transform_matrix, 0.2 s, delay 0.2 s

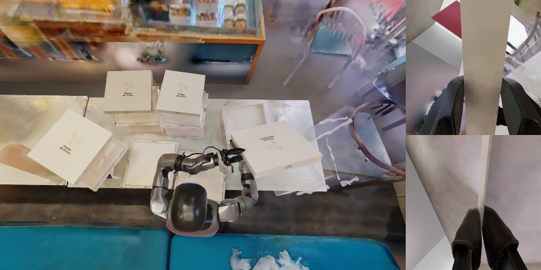R 351 -251 303, 59 -1 81, -79 -20 58, 2. L 221 -195 382, 24 -97 4, -54 -17 -82, 30. Camera 16 -30 1150, 35 0 -94, 2 -100 1
right matrix: -0.154 -0.794 0.588 0.351 0.981 -0.195 -0.006 -0.251 0.120 0.575 0.809 0.303; gripper: 0.002
left matrix: -0.803 -0.544 0.244 0.221 -0.181 -0.168 -0.969 -0.195 0.568 -0.822 0.037 0.382; gripper: 0.030

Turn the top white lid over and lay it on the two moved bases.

right matrix: -0.149 -0.827 0.542 0.347 0.981 -0.191 -0.022 -0.249 0.121 0.528 0.840 0.312; gripper: 0.000
left matrix: -0.829 -0.505 0.239 0.219 -0.188 -0.151 -0.970 -0.195 0.526 -0.850 0.031 0.383; gripper: 0.000
